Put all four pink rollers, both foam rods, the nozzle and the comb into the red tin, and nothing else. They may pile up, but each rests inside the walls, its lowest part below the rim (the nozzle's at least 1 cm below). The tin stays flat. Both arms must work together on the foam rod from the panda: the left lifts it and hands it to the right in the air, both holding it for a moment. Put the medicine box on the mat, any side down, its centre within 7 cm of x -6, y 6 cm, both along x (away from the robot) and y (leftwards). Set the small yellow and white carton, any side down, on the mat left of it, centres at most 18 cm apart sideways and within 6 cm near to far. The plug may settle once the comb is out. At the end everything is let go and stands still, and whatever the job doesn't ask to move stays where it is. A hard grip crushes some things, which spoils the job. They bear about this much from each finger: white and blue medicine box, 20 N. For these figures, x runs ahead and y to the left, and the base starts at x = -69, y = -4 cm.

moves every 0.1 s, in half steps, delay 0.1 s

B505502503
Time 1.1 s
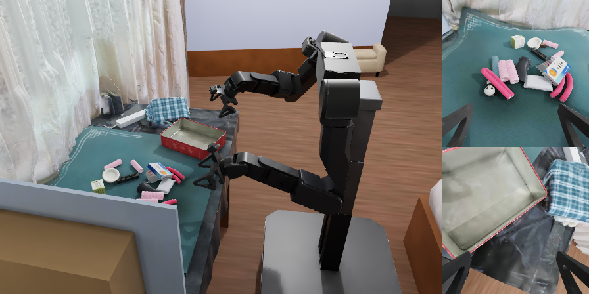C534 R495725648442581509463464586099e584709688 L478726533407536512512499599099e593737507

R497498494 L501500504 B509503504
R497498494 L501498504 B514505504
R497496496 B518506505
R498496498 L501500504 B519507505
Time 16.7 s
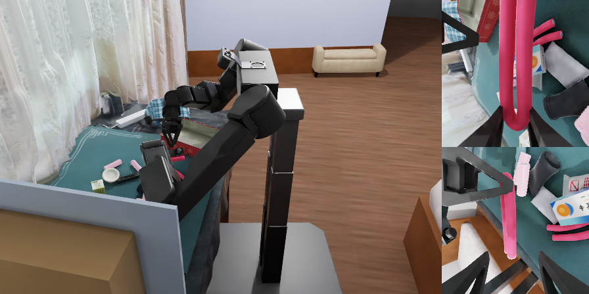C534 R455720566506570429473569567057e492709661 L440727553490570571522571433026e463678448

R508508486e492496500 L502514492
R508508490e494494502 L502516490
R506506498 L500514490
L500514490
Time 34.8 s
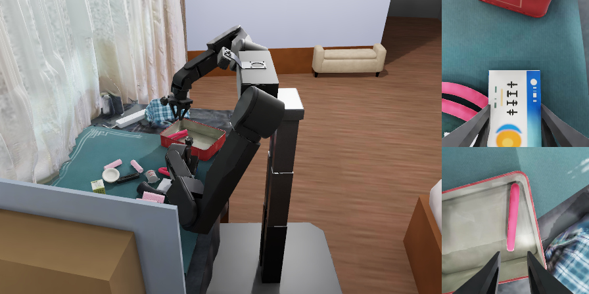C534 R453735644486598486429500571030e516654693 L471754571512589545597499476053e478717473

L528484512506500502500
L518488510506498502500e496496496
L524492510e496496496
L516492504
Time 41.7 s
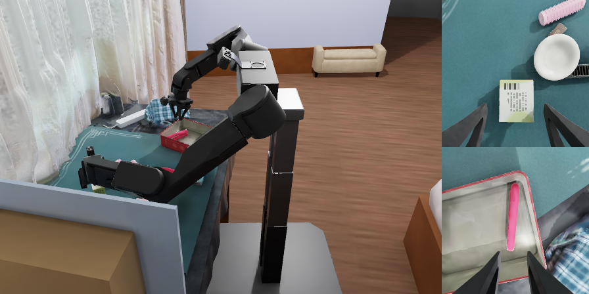C534 R453735644486598486429500571030e516654693 L384749545480586546593501537065e451689476

L500522508
L500518506
L498518504
L498518504
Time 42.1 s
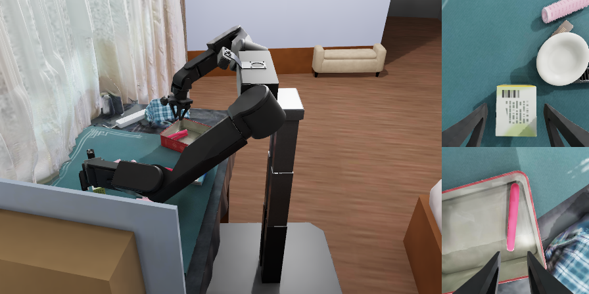C534 R453735644486598486429500571030e516654693 L384752547481586546593501537065e451689479

L498516506
L498512506
L498506502
hold
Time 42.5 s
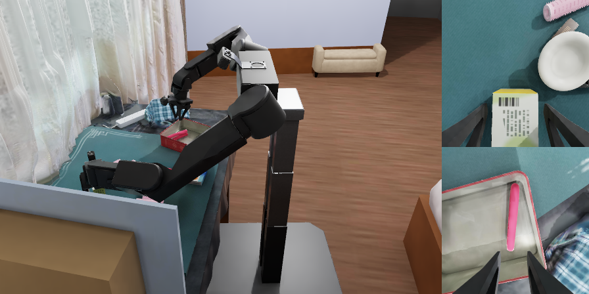C534 R453735644486598486429500571030e516654693 L384755548481587546593500537065e450689481

hold
hold
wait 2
L500500498500500500460
L500500498500500500460
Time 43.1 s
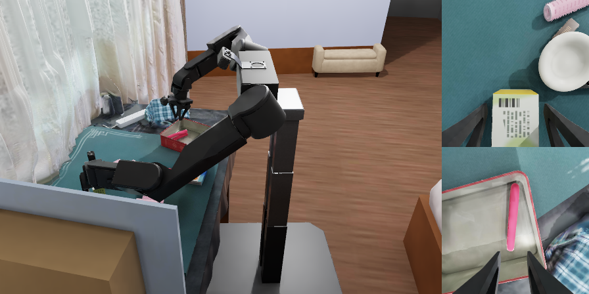C534 R453735644486598486429500571030e516654693 L384754548481587546593500537052e450689482

L500500498500500500460
L500500498500500500460
L500500498500500500460
L500500498500500500460
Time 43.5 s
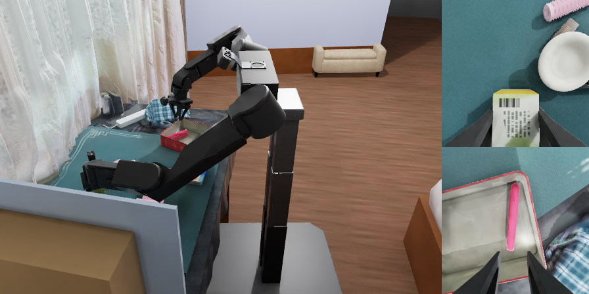C534 R453735644486598486429500571030e516654693 L384754548481587546593500537041e450689482

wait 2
L500480502
L500462502
L502420508
L502388504
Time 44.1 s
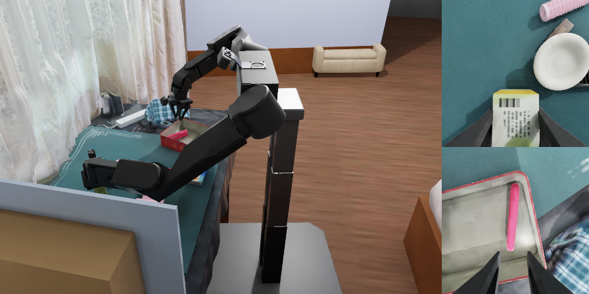C534 R453735644486598486429500571030e516654693 L386751549484588544593498537040e451688479

L532378500506500506490
L572388503506502506490
L624436507506508506490
L656490509506508502490
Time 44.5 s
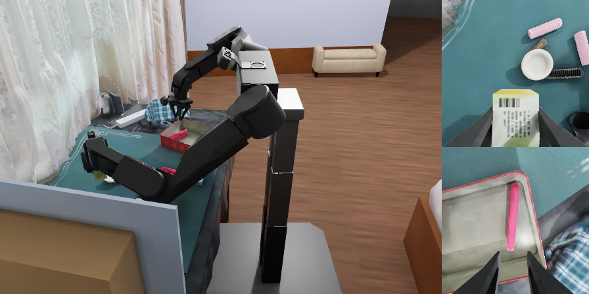C534 R453735644486598486430500571030e516654693 L393729547479587544592502540040e456690468

L670512507504508498490e589576439
L666504503504506498490e584562445
L658490505506504502490
L656488499504506504490
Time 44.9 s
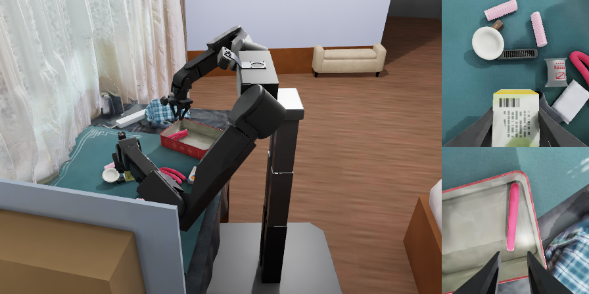C534 R453735644486598486430500571030e516654693 L422731546480588544592501540040e470700457

L660494499504506500490
L662496499504506498490e566522459
L662494499504506498490e562516461
L664498493502508500490
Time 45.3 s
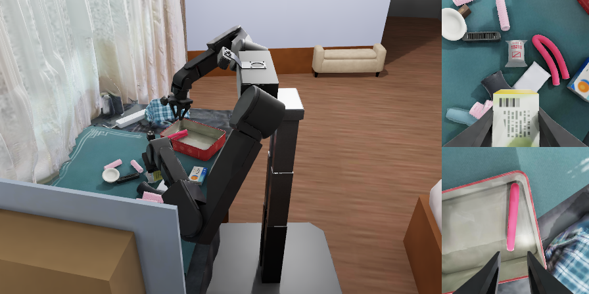C534 R453735644486598486430500571030e516654693 L448730544478587544591503541040e483706450

L654532499504506496490
L642564501504506494490
L590584497500504490490e562520485
L550590494500502490490e538508488
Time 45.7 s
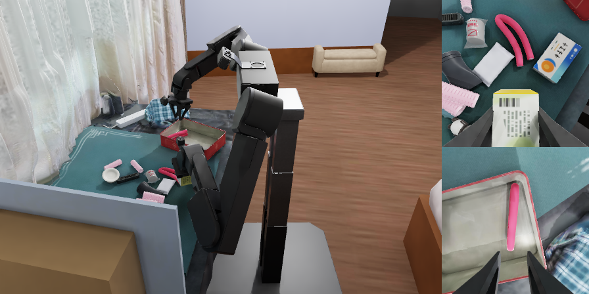C534 R453735644486598486429500571030e516654693 L471740544480586547593501538040e495710446

L510572492
L508568486494496494490
L512544492496498494490
L516532494496500494490
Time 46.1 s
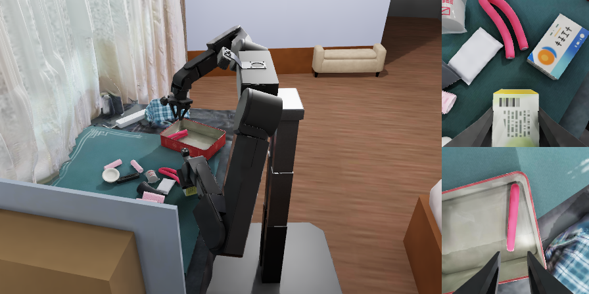C534 R453735644486598486429500571030e516654693 L470750544479586546592502538040e498711445

L514518498
L514512498
L516510498
L516508500
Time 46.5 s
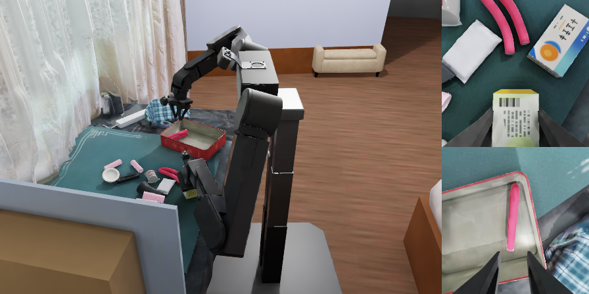C534 R453735644486598486429500571030e516654693 L470751544479587546592502538040e499711445

L516508498
L516508500
L512506500
L504502500
hold
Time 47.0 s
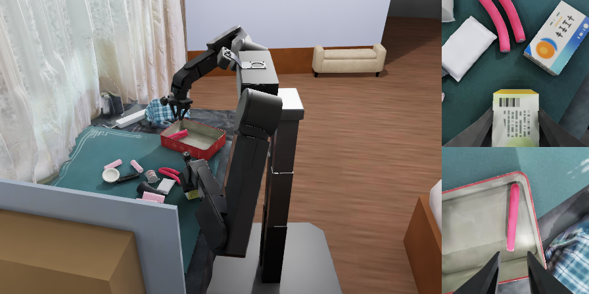C534 R453735644486598486429500571030e516654693 L472752544481587546592500538040e500712445

hold
R492502482498504500509 L502500500500500500522
R482502466496506502509 L500500500500500500522
R465502422492506506506 L500484500500500500520
R451504382488506510500 L500466500
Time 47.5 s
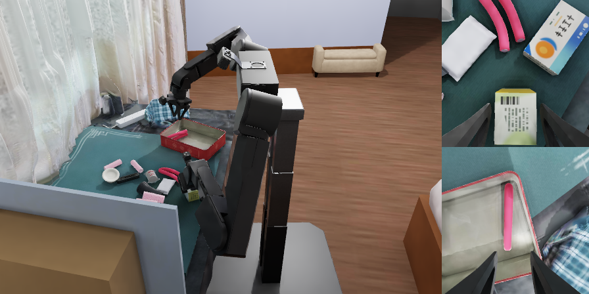C534 R450735643485598490435498576038e513659692 L472752543481588544592500538060e499711445

R439504347482506514500 L504430498500510500500
R437502344482508512500 L508402496498520500500
R437502344484510512500 L502406480494538508500
R439502342484510512500 L510426470490552508500
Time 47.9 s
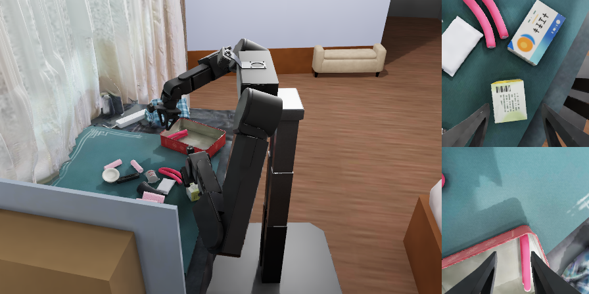C534 R437735619473595486444497583038e501679683 L478741542493590544597497523060e494707444

R445506342484508510500 L516458458482554506500
R443506344486508510500 L520470464482554506500
R439510350488510510500 L518480470484546506500e436436494
R439514354490512508500e403554381 L514484474488538508500e440436496
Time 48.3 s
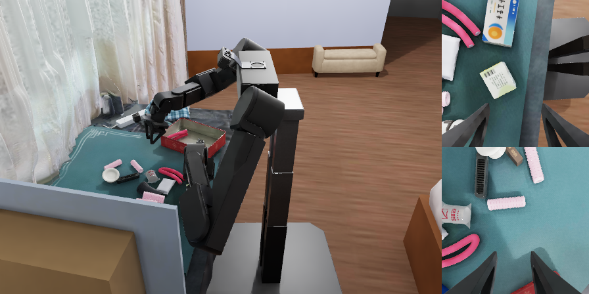C534 R424735592462591482452498588038e484696666 L484736535506594533599498487060e485697441

R449524378492510504500e421534397 L508486476490530508500
R453528404496504506500 L508488486494522504500
R466542444 L504488492496514504500
R478548462 L496488496498508504500e466460502
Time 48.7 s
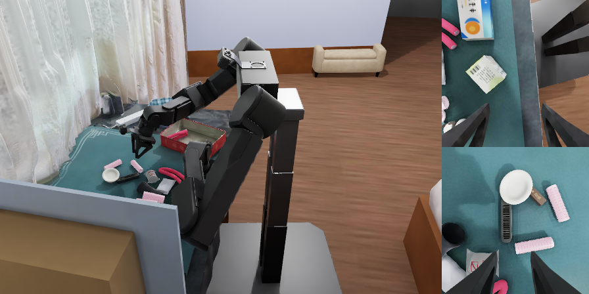C534 R415738574457588480457500590038e473703651 L486735531508596526596499472060e478690440

R488536480 L496488500e464458502
R496528482 L492488494498504506500
R504516480e490500486 L496492496
R508514478e490500486 L496492498
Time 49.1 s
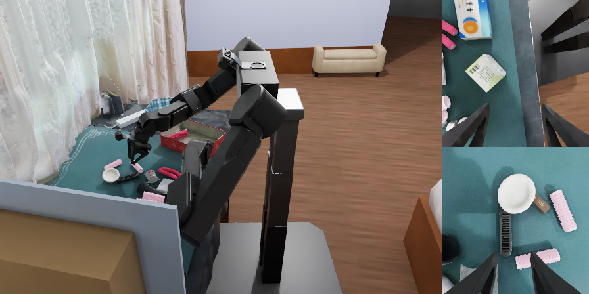C534 R413743573457588481458499591038e472704648 L486735531508596525595499470060e475687441

R506508480 L496492498
R500502484 L494492498
R502504484 L496496498
R502504484
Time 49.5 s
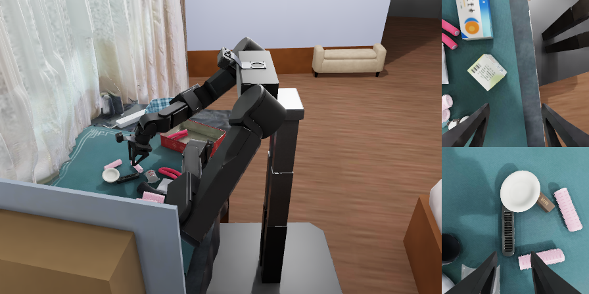C534 R413743573458589481457499590038e471704648 L485734531507596525595501470060e475686440

R502502484
R502502490
hold
hold
